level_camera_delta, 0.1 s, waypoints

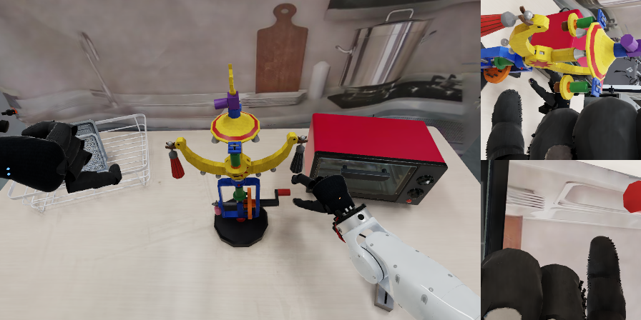R 132 574 427, -78 55 31, 1 50 -87, 33, tips -11 -132 194, -3 -179 191, -4 -127 90, 6 -125 86, 10 -127 69. L -250 305 298, 4 65 76, 100 4 -9, 50, tips -41 127 192, -32 185 187, -11 134 94, -1 132 80, 10 126 67. Camera 697, -2 72 69, 100 3 0

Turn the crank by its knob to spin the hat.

R492509503501500500502t501499500i500500500m500500500r500500500 L501500501500500500502t500500500i500500500r500500500
